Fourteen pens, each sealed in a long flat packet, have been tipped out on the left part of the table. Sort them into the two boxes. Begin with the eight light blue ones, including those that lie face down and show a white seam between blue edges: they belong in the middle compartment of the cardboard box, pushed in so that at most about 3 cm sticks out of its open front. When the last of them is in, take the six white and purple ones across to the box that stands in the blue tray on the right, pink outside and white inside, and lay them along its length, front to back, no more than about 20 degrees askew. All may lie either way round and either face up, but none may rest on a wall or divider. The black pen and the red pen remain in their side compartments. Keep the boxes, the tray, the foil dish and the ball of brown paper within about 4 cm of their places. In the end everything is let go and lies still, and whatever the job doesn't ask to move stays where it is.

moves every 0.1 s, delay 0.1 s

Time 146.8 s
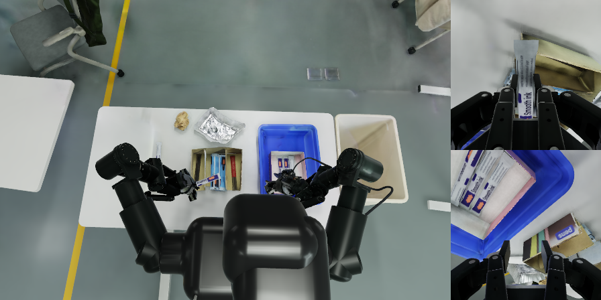C572 R540793312469590531434503425044e585683302 L469801307513598515526512404020e429686303

R454481484507466501500e467481502 L565492513505532503490e551500516
R447487486508466502500e463490503 L554494509504523501490e540501510
R440492490509466503500 L538497506502514501490
R448502498507475502500 L520499502501507501490
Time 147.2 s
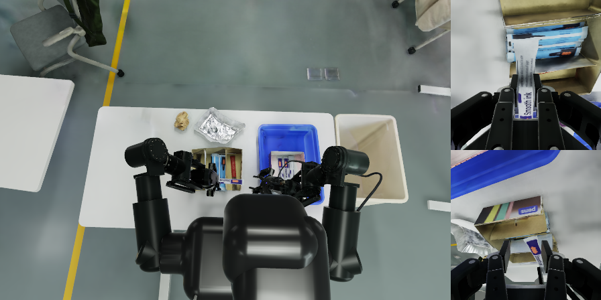C572 R519787307453585522477512403044e574680304 L489798311515598516493517402020e444685308

R459510505505483501500 L509499501
R478509504503492501500e497516503 L502500498
R493504499e507511502 L501500498
R501502499 L501500498
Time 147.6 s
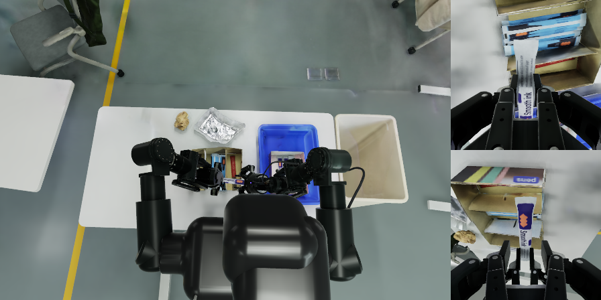C572 R509790308449584519491517402044e567683304 L490798312515597517491518402020e447685308

L502500498
hold
hold
hold
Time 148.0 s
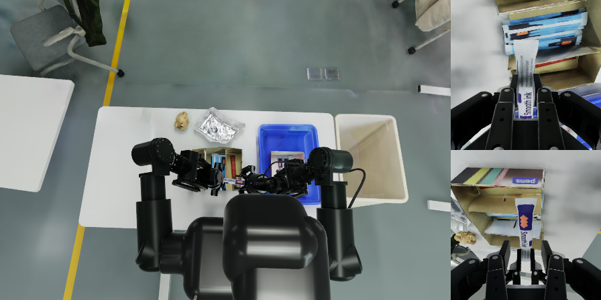C572 R509790308449584519491517402044e567685305 L491798312515597516491518402020e447685308

hold
R494509502499500499500
R488518504499500498500
R486521503
R487520502500499498500e503528502
R493512500500500499460e512523502
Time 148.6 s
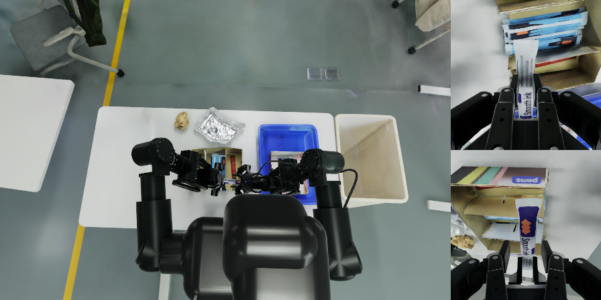C572 R504797310451585519493517402044e565690305 L491798312515597516491518402020e447685308

R499504500499502500460
R502501500499501500469
R500500500500500500481e505503500
R500500501500500500481
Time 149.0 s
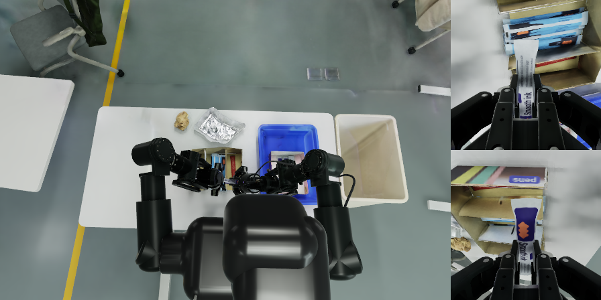C572 R503798310451585518492516402020e568694305 L491798311515597516491518402020e447685308

R500500501500500500481
L500500500500500500523
L500500500500500500523
L500500500500500500519
